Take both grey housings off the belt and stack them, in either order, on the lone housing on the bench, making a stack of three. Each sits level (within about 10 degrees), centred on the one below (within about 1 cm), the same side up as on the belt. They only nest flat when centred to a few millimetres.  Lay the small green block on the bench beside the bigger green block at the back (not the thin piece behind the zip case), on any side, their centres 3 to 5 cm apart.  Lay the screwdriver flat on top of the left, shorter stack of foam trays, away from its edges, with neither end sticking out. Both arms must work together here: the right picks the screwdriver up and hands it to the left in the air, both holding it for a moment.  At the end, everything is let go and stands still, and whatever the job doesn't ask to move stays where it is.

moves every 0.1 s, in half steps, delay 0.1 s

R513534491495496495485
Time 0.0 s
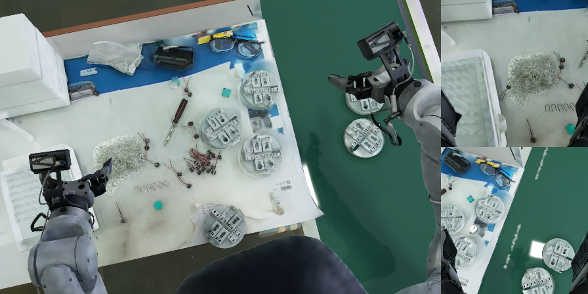C578 R564711339455555570585501553121e615725238 L424738293486559580599501516121e453735174

R528568483488492490486
R540600474483490487491e547478449
R545612471481490484500e554468447
R551620466480490482500
R548618468480490484500
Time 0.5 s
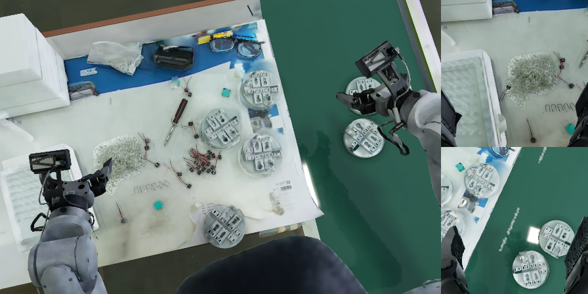C578 R572730334455566560580499560107e622722230 L424738293486559580599501516121e453735174

R548616470480490484500e529476471
R548616470481488484500e529474479
R549616466480488482500
R547616465480490482500
R545614467481488484500
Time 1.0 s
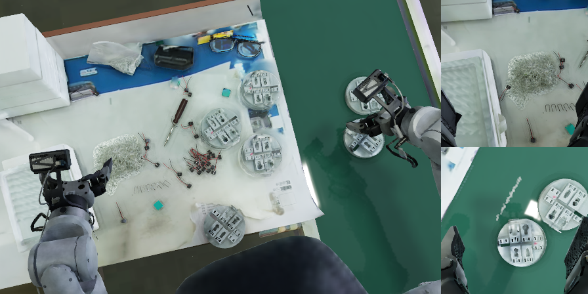C578 R583758327461581544573498569107e627718224 L424738293486559580599501516121e453735174

R545616467481488484500
R543604471483490485500
R537590473485490487500
R520548487491494493500
R507516498
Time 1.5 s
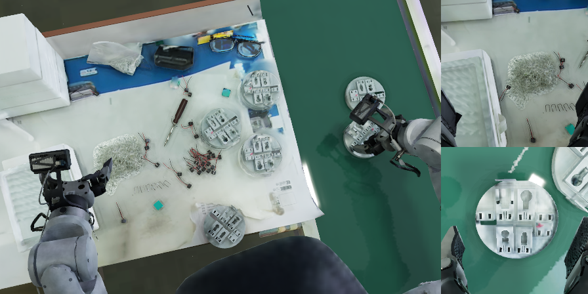C578 R593783320467590529565499576107e628717225 L424738293486559580599501516121e453735174

hold
hold
hold
R496506501
R492512500498502499500
R494516498
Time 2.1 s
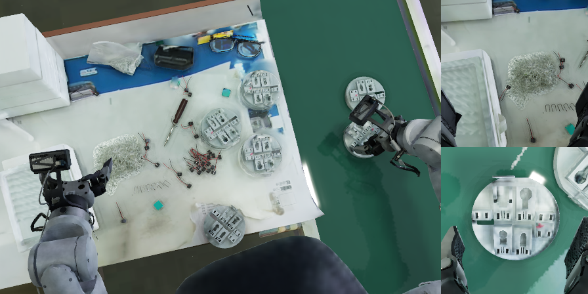C578 R593784320468590528565499576107e627717225 L424738293486559580599501516121e453735174

R496518499
R498516499
R498514499
R498508499
R498506499
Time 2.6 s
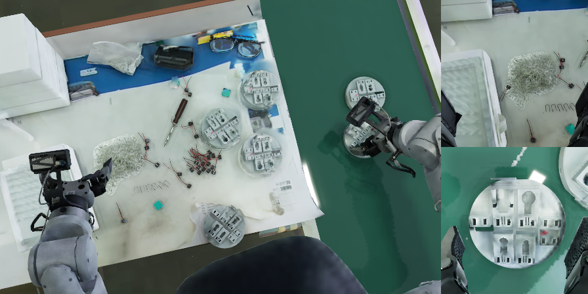C578 R593788320468591528565500576107e626718226 L424738293486559580599501516121e453735174

R498504499502500501460
R500502500500500500460
R499502496500500500467
R501502498500500500476
R501502498500500500476
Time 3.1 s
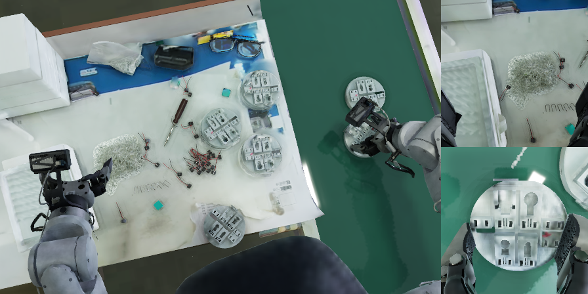C578 R593788320468590529565499576086e626718226 L424738293486559580599501516121e453735174

R501502498498500499476
R501490498
R501480498
R500464500
R500456500
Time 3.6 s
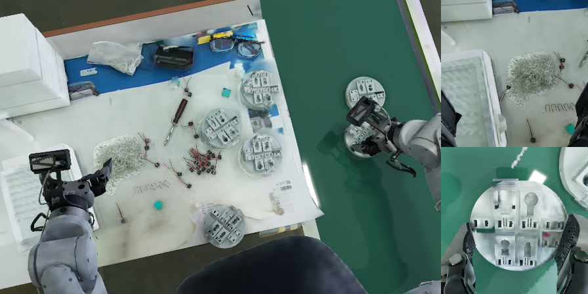C578 R593786320468591527565500576086e627717226 L424738293486559580599501516121e453735174

R501470502
R501490502
hold
hold
R499472496500498500490
R497442495500496500490
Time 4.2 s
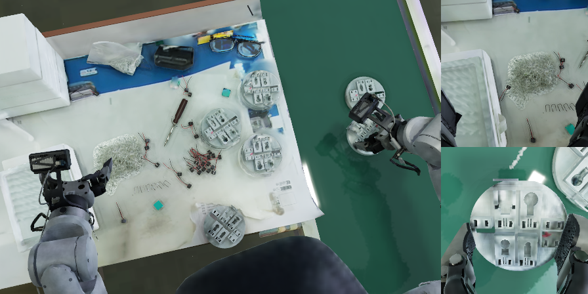C578 R592780320468591527565500576086e628716225 L424738293486559580599501516121e453735174

R463432477502492499490
R432440454502488499490
R405466432501486502490
R400488427501490502490e509492475
R393502421499492502490e507492483
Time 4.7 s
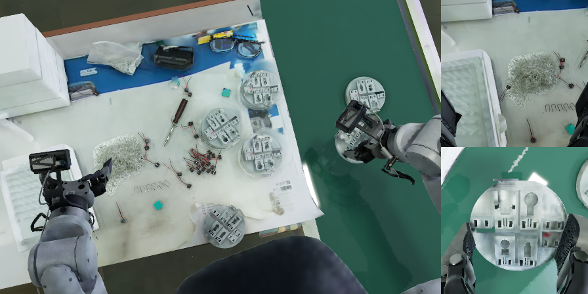C578 R579768311466590527560499580086e630714222 L424738293486559580599501516121e453735174

R396504419499490498490
R393504421498490499490
R391500422499488502490
R390498424501490504490e487514515
R390498426501490504490e483518522
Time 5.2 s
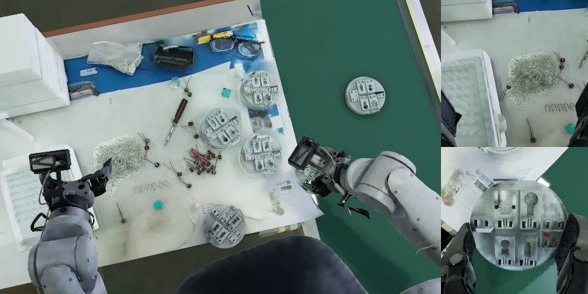C578 R553769291465591524555499584086e628717220 L424738293486559580599501516121e453735174

R394502425500490500490
R390504426499492502490
R386508425498492506490
R387512423498494506490e438546514
R390520424e434544513
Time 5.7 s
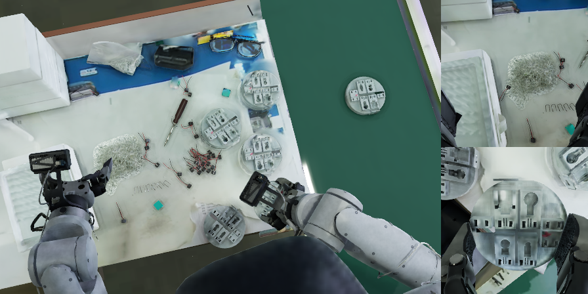C578 R527772273464591523550498586086e618726222 L424738293486559580599501516121e453735174

R394528425
R411526438
R427520449
R460510472
R483502487
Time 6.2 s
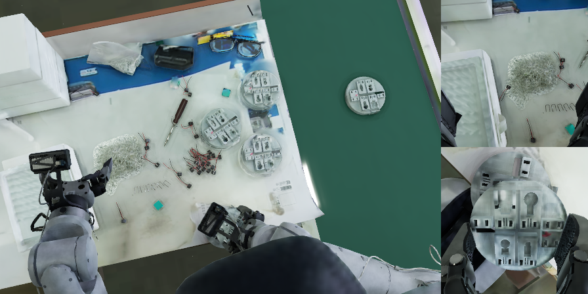C578 R507778259463590522549499587086e603734222 L424738293486559580599501516121e453735174

hold
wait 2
R497500503499498498490
R492500506
R489498509499500498490
R490500507
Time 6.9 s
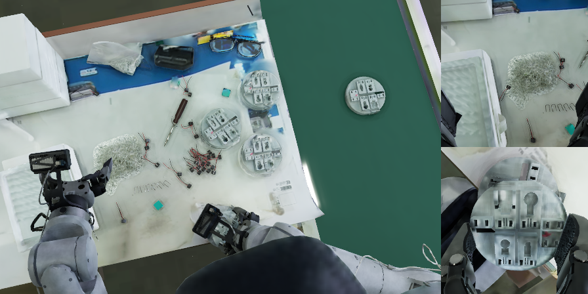C578 R505778259464591521548499588086e600735223 L424738293486559580599501516121e453735174

R488500507497500497490
R488500507e484502527
R487498509498500499490e488502530
R491500510499500498490
R493502510497500495490
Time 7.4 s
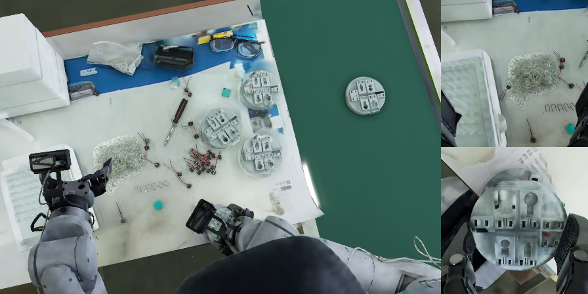C578 R503778261466592519549500587086e596736227 L424738293486559580599501516121e453735174

R490500507
R487500509498500499490
R490502507497500497490e489498532
R489500509e489496539
R490500512499498496490
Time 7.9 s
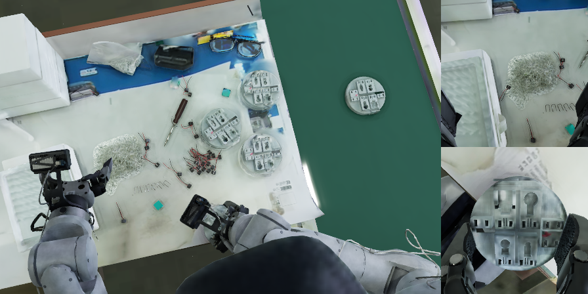C578 R500778262469594516549502587086e593737231 L424738293486559580599501516121e453735174

R493500509
R497504510
R501510504
R502512501
R502512499e510490524
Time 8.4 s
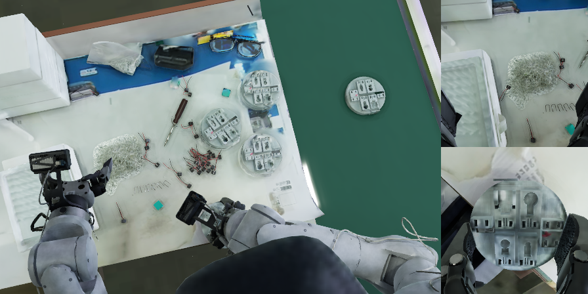C578 R499779264470594516549501587086e592735238 L424738293486559580599501516121e453735174

R503512497e513488528
R508508502
R509506496
R510504493
R511502491e517488519
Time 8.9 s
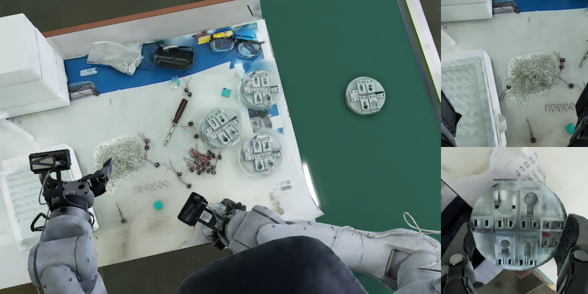C578 R500781263470594515549501587086e594734241 L424738293486559580599501516121e453735174

R508502494e515486527
R506504502505498504490
R502506501508500508490
R504512495508500508490
R505516495507500510490e530490496
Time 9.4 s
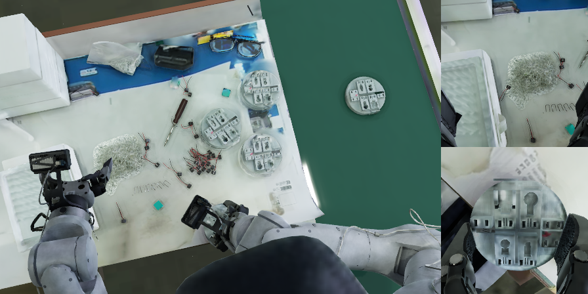C578 R500782263466592519549500587086e598732243 L424738293486559580599501516121e453735174

R500500500500500500490
R500500500500500500490
R495500503
R503504497
R503502497
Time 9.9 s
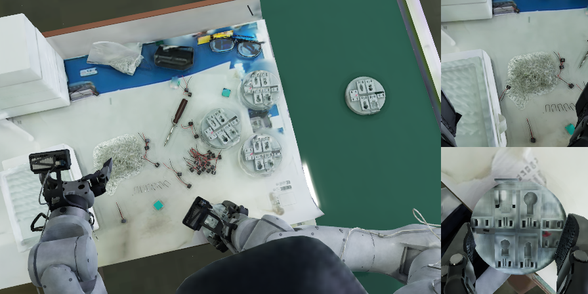C578 R499782263462590521549500587086e600731243 L424738293486559580599501516121e453735174

R503502497
hold
hold
R498488499
R498478499
R502474501
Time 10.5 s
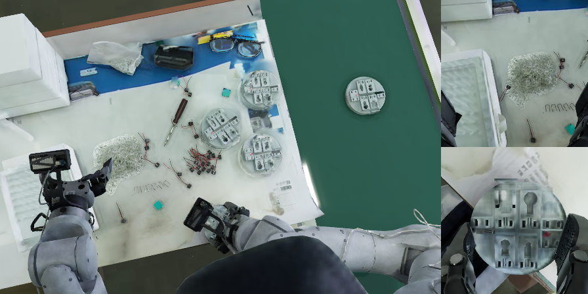C578 R500782262463591521549500587086e601731243 L424738293486559580599501516121e453735174

R509476498502500501490
R518486495e516486517
R522494489e525482515
R526498489
R526498489
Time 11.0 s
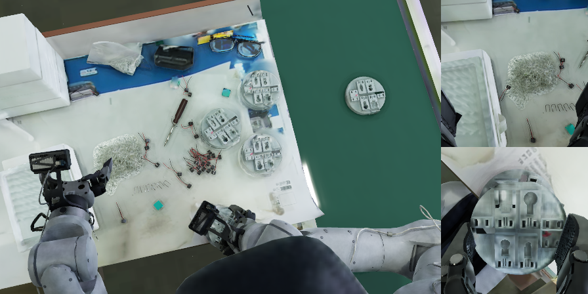C578 R504778260463590521549500587086e604729245 L424738293486559580599501516121e453735174

R517498492
R507500498
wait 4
R495498503
R490498506
R487500509
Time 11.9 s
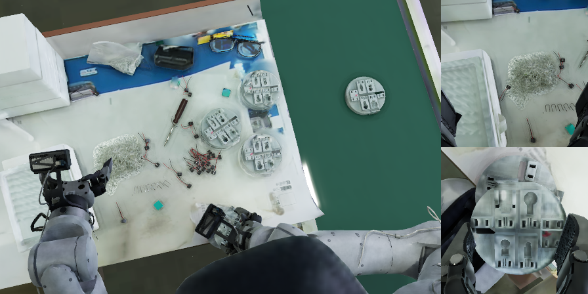C578 R506778259463590521549500587086e607727245 L424738293486559580599501516121e453735174

R487500509
R487498509e490496520
R487498509e490494522
R488498513
R487500509
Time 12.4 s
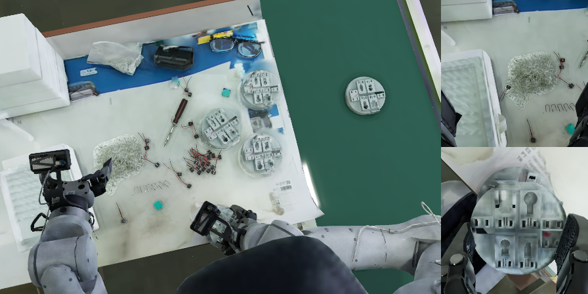C578 R504778260463590521549500587086e604727247 L424738293486559580599501516121e453735174

R487500509499500502490
R487500509
R489498511e492494521
R487498509e490492522
R487498511
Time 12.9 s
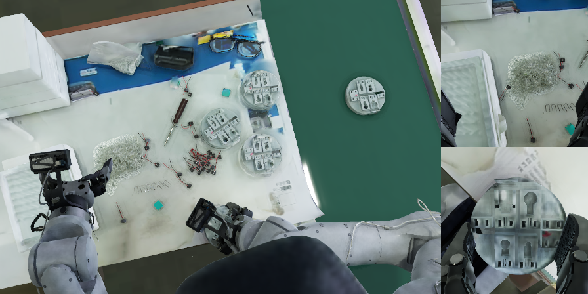C578 R501778262462590521549501587086e602727249 L424738293486559580599501516121e453735174

R487500509
R490498506
R495504503
R497508503e503492511
R499510502e503490513
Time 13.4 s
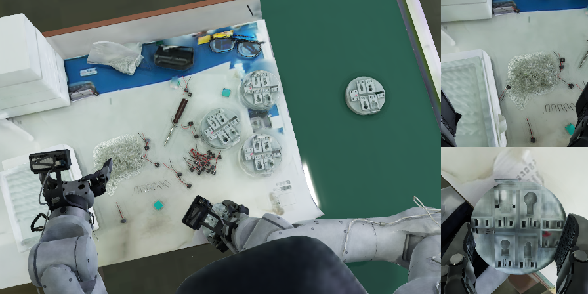C578 R499779263462590521549501587086e600727251 L424738293486559580599501516121e453735174

R501510504
R501510504
R504508499
R508506494
R509504490
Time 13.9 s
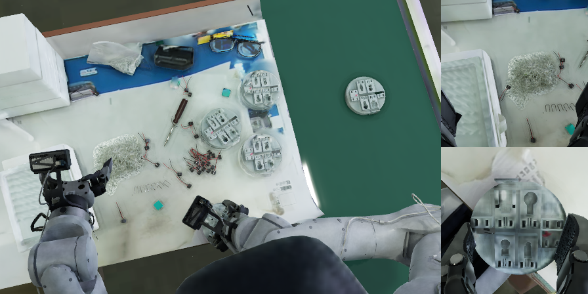C578 R499781263462590521549500587086e601726252 L424738293486559580599501516121e453735174

R508502492
R505500495
R503504497503500505490e515492500
R501508498506500510490e521494493
R505512497507500510490
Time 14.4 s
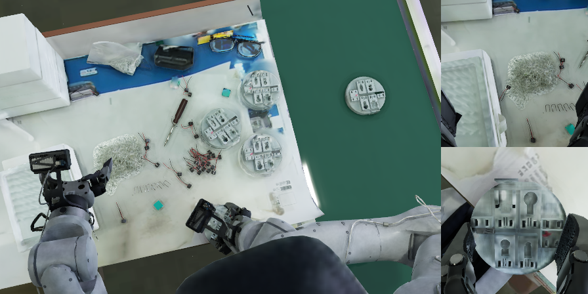C578 R500782262459588523549500587086e603726251 L424738293486559580599501516121e453735174

R505514497509500511490
R504510495505498505490
R505506495
hold
hold
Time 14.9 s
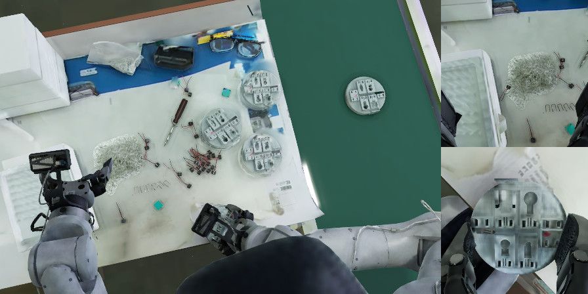C578 R501783262454585526549499587086e607725249 L424738293486559580599501516121e453735174

hold
R500502500500500500522
R499502502500502500522
R500502500501502498518
hold
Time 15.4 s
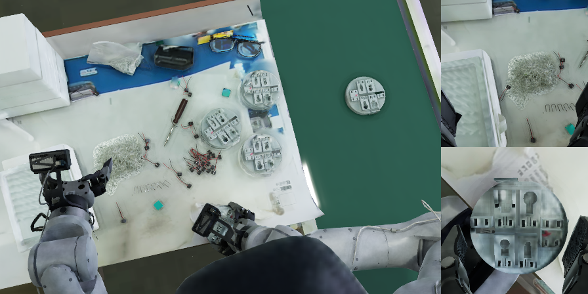C578 R501784262454585527549499587104e607725249 L424738293486559580599501516121e453735174

hold
hold
hold
R501466504
R503434505
R533428538501512502500
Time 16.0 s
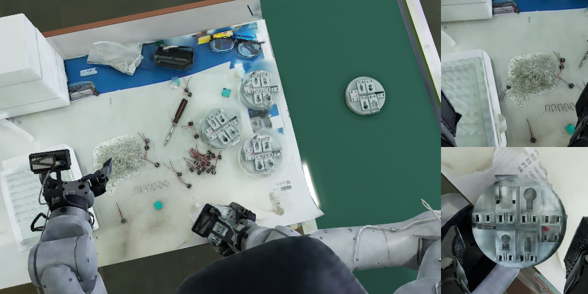C578 R502780261456586526549499587106e608724249 L424738293486559580599501516121e453735174

R566442568499524502500
R596474589499530498500
R603494593499532498500e570458472
R611504595497534495500e565460466
R610504591497534495500
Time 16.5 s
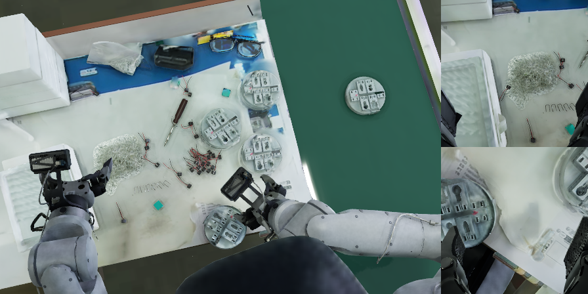C578 R520771279462586534567501574106e620715249 L424738293486559580599501516121e453735174

R609506593497534495500
R609506593497534495500
R611504595497534495500
R611504593497534495500
R611504595500534494500e518480486
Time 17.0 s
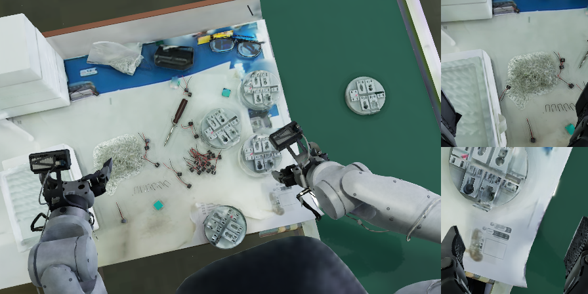C578 R545772301475588539586502551106e631704245 L424738293486559580599501516121e453735174

R609504593499534496500e511490489
R605508587497532497500
R606508590497530495500
R605512592497524497500
R602516595499520498500
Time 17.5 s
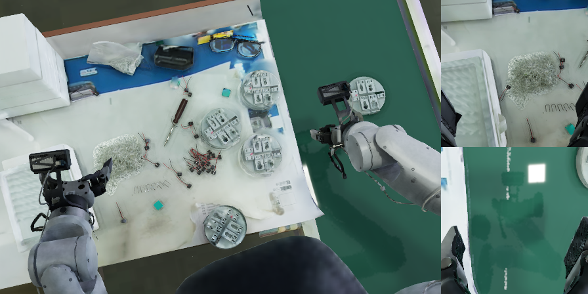C578 R572774324489590542597500526106e633701245 L424738293486559580599501516121e453735174

R603524593501514498500
R598530589500508500500
R585528574500506500500
R568524560
R533514532e483518508
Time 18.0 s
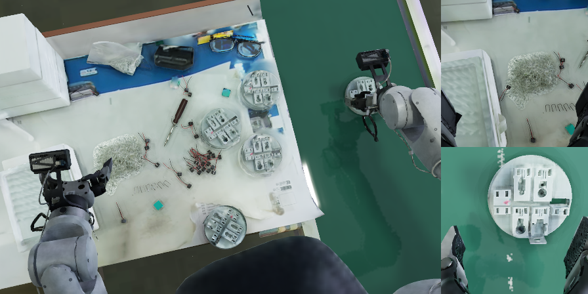C578 R595781344493591542598499518106e630703249 L424738293486559580599501516121e453735174

R509504513e492512500
R493500502
hold
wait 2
R500508500
R500518500501498502500
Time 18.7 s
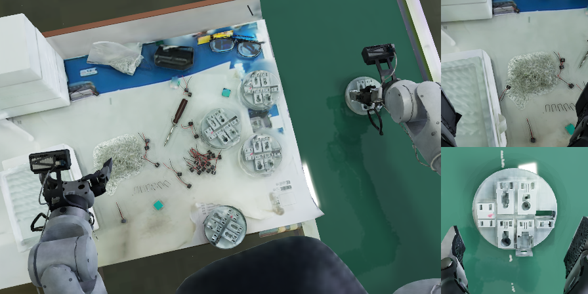C578 R598782347494590542598499517106e628706250 L424738293486559580599501516121e453735174

R500524500
R501528498
R501524498
R498518499
R499510502
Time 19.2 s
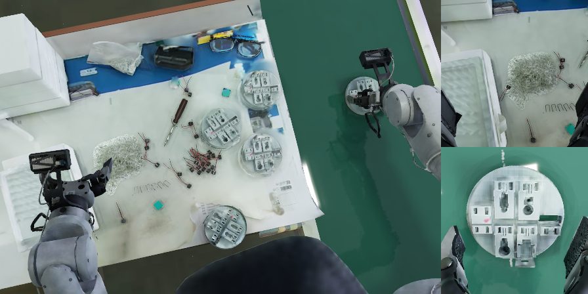C578 R598787347492590542598500518106e627708250 L424738293486559580599501516121e453735174

R499506502
R499502502500500500460
R500500500500500500460
R500500500500500500467
R502500501500500500473
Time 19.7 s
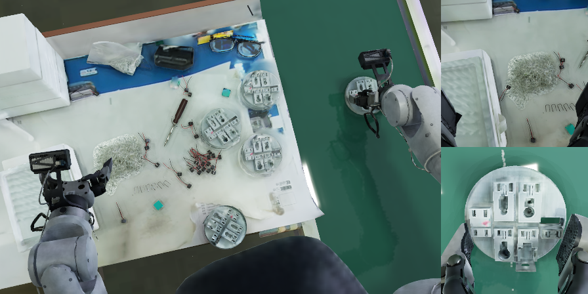C578 R598789347492590542598500518090e626708250 L424738293486559580599501516121e453735174

R502500501500500500473
R502500501500500500473
R502490501
R502480501
R501462502
R502452501
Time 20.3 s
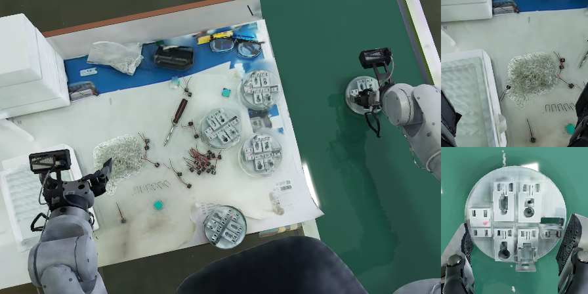C578 R598786347492590542598500518090e627707250 L424738293486559580599501516121e453735174

R503466503
R503488503
hold
hold
R499468498500488500490
R495438495500476500490
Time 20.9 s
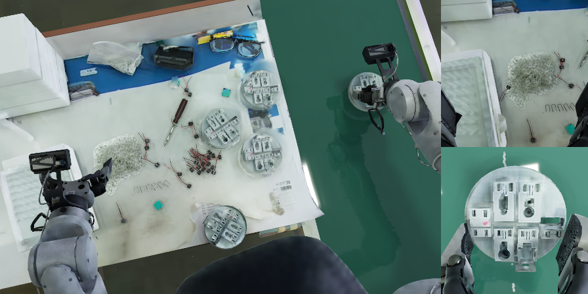C578 R597781347491590542598501520090e629704249 L424738293486559580599501516121e453735174

R469428469502468499490
R442438438503462497490
R418468413501462498490
R416490408501468498490
R411504401499472498490
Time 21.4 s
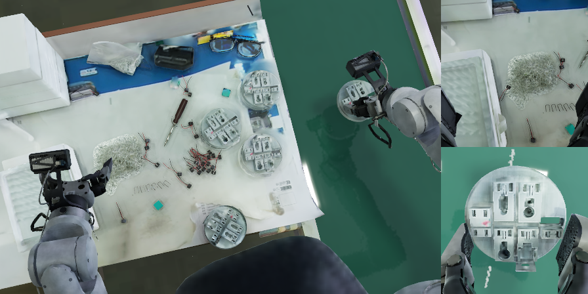C578 R584768335480590539588500547090e637694246 L424738293486559580599501516121e453735174

R409504402499472498490
R407504402498472499490
R406502403500472500490
R405502401500472500490e491534489
R401502400498472501490e484548489
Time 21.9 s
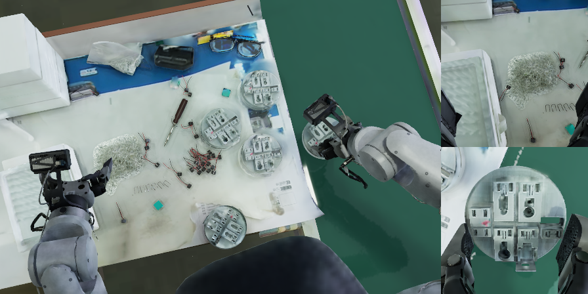C578 R562768311473590533575498567090e638693243 L424738293486559580599501516121e453735174

R399502401497474503490
R400500404499474504490
R398500403499474504490
R398500403499476504490
R398504405499480504490
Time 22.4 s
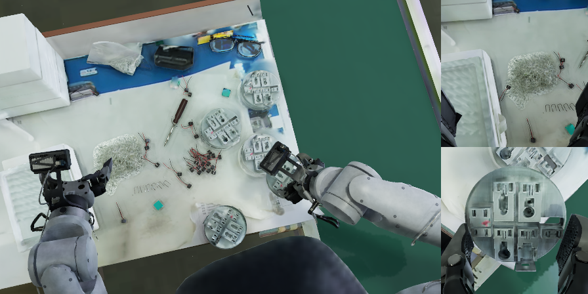C578 R539770287467591525558498582090e631706242 L424738293486559580599501516121e453735174

R398506405499484504490
R396510403499490504490
R397514401499494504490
R412514413497494503490
R430512431497496503490
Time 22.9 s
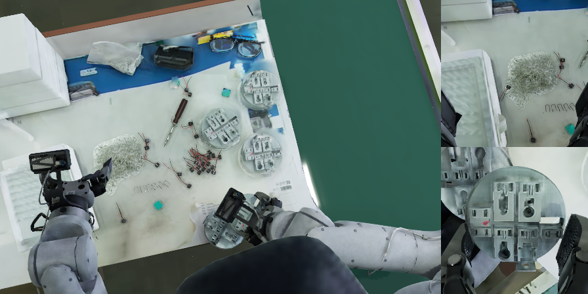C578 R516773265465591523550498587090e615723241 L424738293486559580599501516121e453735174

R462504466
R485500486
hold
hold
R495500503
R491502504502500499490
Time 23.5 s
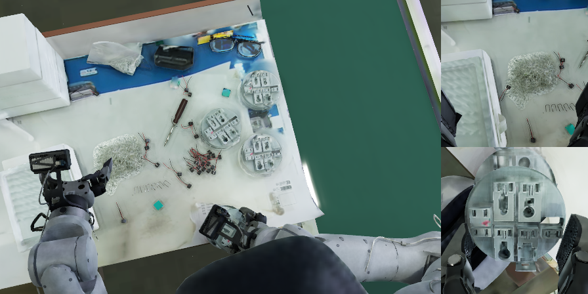C578 R509775258463590522549499587090e608728240 L424738293486559580599501516121e453735174

R487500503505500497490
R485500500505500497490
R485500500504500499490e481502522
R485500500505500497490e483500524
R487500503505500497490
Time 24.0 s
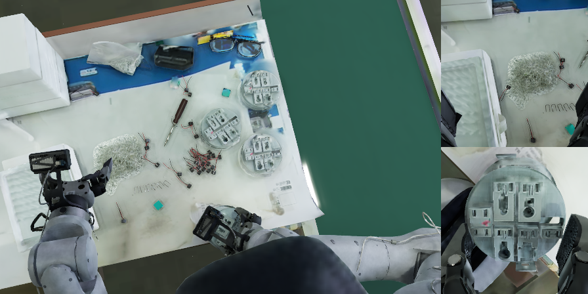C578 R506775259466590525549495587090e604730241 L424738293486559580599501516121e453735174

R485500502504500499490
R487500503505500497490
R487500501
R485500500504500499490e482498520
R489500501e485496523
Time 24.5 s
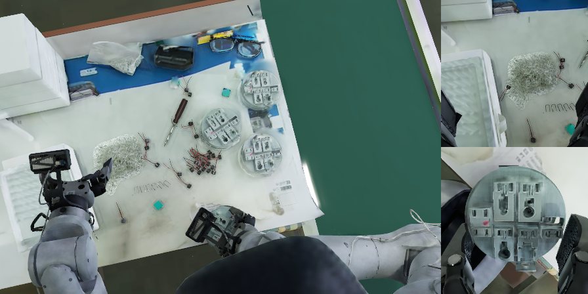C578 R503775259468590529549490586090e600731244 L424738293486559580599501516121e453735174

R495504503
R498508501
R500510500
R501510498
R501512498
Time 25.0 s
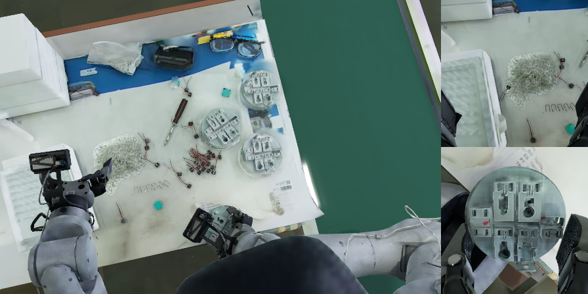C578 R502777260468590530549489586090e599730246 L424738293486559580599501516121e453735174

R504510501e503492513
R507506506e505490518
R508502515
R508502515
R506502510
